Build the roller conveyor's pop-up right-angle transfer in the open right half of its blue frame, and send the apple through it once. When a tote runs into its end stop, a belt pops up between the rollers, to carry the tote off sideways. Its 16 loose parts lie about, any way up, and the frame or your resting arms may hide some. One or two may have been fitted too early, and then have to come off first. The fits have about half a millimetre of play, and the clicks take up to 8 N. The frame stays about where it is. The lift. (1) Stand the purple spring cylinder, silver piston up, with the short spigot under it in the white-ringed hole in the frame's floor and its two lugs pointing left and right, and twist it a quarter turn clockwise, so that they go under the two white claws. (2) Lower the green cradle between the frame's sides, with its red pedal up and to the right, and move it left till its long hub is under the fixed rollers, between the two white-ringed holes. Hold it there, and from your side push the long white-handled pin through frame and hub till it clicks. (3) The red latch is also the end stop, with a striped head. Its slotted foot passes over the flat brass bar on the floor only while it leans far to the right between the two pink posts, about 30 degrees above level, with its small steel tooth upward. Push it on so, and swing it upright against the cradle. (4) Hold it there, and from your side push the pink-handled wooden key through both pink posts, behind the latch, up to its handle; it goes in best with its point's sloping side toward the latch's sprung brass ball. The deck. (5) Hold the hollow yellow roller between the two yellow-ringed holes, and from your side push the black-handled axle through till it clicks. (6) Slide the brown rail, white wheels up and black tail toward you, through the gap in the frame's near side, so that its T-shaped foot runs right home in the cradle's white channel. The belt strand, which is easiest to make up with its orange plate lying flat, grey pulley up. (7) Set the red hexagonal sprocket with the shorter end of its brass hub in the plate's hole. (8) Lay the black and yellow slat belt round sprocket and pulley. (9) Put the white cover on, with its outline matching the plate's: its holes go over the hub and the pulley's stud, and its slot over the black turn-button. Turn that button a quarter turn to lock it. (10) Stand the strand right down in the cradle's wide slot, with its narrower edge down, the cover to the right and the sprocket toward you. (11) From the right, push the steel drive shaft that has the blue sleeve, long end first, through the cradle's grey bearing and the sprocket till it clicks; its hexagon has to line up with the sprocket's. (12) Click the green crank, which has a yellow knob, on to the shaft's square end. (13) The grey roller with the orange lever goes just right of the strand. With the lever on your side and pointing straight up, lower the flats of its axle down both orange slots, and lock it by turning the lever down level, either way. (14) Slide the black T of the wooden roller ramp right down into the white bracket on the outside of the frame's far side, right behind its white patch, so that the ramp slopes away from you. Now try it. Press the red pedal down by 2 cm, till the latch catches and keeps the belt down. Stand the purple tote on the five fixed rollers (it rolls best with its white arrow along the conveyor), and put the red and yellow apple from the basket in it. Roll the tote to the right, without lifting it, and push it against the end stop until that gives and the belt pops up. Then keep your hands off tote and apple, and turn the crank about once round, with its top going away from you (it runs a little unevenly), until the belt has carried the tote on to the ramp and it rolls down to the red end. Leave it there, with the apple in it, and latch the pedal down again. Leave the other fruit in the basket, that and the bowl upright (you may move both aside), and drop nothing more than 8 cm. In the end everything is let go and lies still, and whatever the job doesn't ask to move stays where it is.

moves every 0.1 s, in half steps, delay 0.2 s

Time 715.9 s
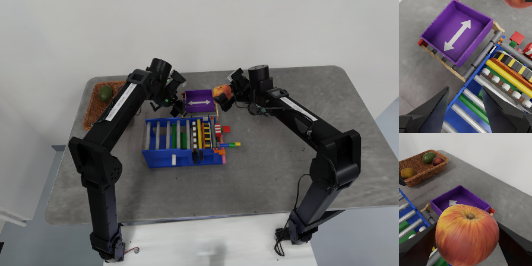C556 R520657399437553556567500574073 L481664390530587538569507428041

R536506448500498500490 L502502525508474499500
R543504441 L504502525510472500500
R530500459 L502504521508478499500
R514500478 L504508525511472498500
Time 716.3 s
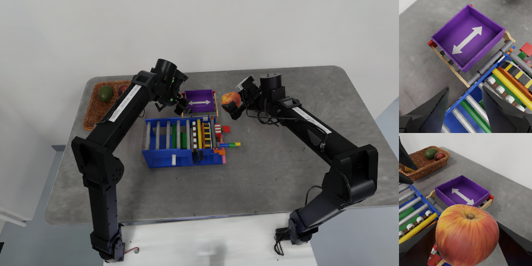C556 R528658391437553556567501574073 L482664393525586545578510438041

R503498492 L506510532515464497500
R501494496 L508512534519458493500
R501492496 L506512534520456491500
R501492496 L505510529523456488500
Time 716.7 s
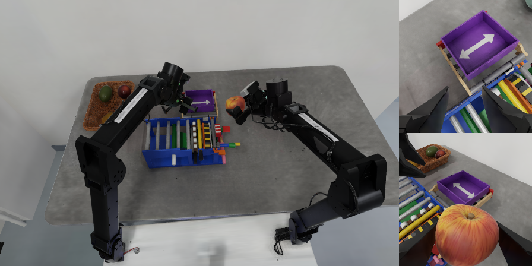C556 R530659388437553556567501574073 L483667397517583553587512453041

R503492496 L503506527523458488500
R501494496 L502504521518470491500
L501500518518472489500
L499504514518470489500
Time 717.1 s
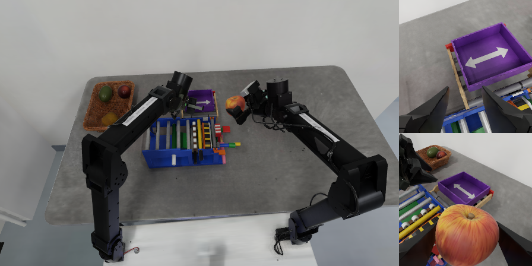C556 R530658387437553556567500575073 L485670400508577564596511475041

L502502513518472489500
L502500513521468485500
L500500512523464484500
L498498510518474489500
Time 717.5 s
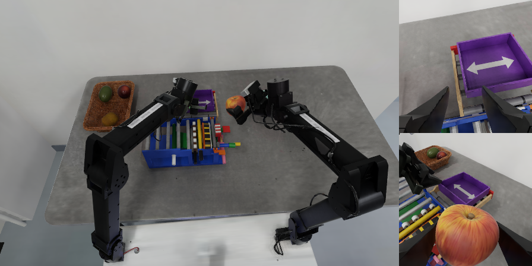C556 R530657387436553556566500575073 L485672401503572570599507489041

L497494508511486494500
L495492507507492497500
L495492505506494499500
L495492505506494501500
